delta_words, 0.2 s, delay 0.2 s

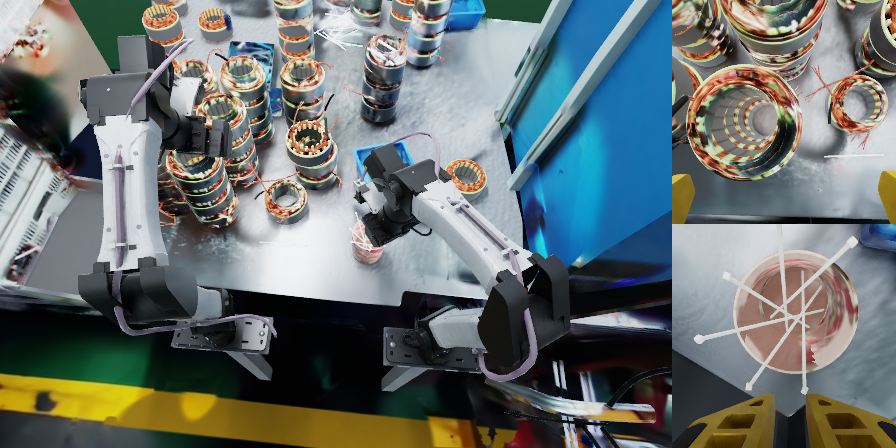R 112 731 372, -11 99 12, 86 4 51, 14. L -252 561 476, 3 88 47, 100 1 -7, 94. Camera 878, 2 88 48, 100 -2 0

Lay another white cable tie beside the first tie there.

R right 9 near 3 cw 3 tipright 2 close 1 L right 0
